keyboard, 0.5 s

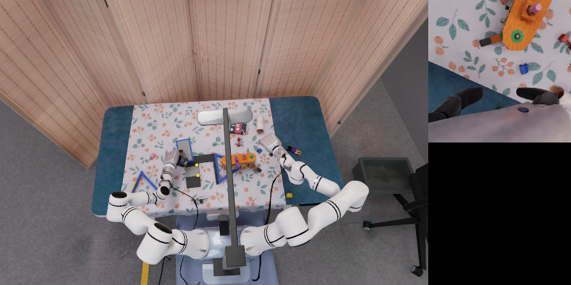R 253 1176 567, 0 100 1, -50 -1 87, 44, tips -9 93 126, -21 128 150, -26 82 95, -39 82 75, -56 86 66. L -181 1283 560, 80 57 18, -21 -1 98, 17, tips 14 95 112, 38 119 138, 39 81 90, 54 82 79, 65 87 60. Camera 1359, -2 89 46, 100 2 0

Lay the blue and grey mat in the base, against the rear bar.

R> z7 L> d14 f11 s60 e4 x17
